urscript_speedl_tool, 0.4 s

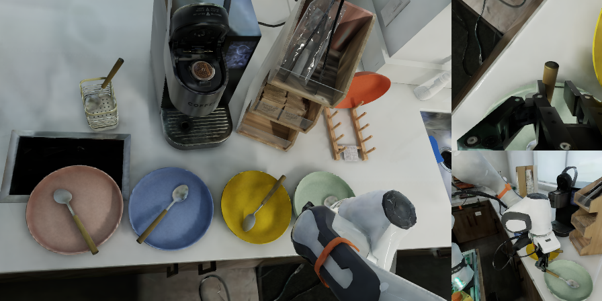R 436 814 153, 3 100 7, -69 -3 72, 27. Camera 864, 23 89 39, 97 -25 0

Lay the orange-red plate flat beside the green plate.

speedl(in_tool([0.000, 0.000, 0.001, 0.01, 0.00, 0.01]), a=5)
rq_move(179)
